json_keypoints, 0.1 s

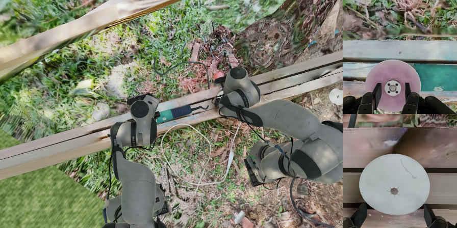R 321 -225 108, -25 0 -97, 0 -100 0, 89. L 355 211 194, -1 2 -100, 1 -100 -2, 41. Camera 206 126 1507, 11 -3 -99, -28 -96 0
{"right": {"points": [351.8, -224.6, 224.1, 321.5, -170.2, 108.0, 321.5, -279.2, 108.1]}, "left": {"points": [357.0, 209.3, 314.2, 355.5, 180.8, 193.7, 355.2, 241.9, 194.7]}}

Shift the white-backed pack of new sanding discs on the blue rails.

{"right": {"points": [351.8, -224.6, 221.4, 321.5, -170.2, 105.2, 321.5, -279.2, 105.4]}, "left": {"points": [357.0, 209.3, 314.2, 355.5, 180.9, 193.7, 355.2, 241.8, 194.7]}}
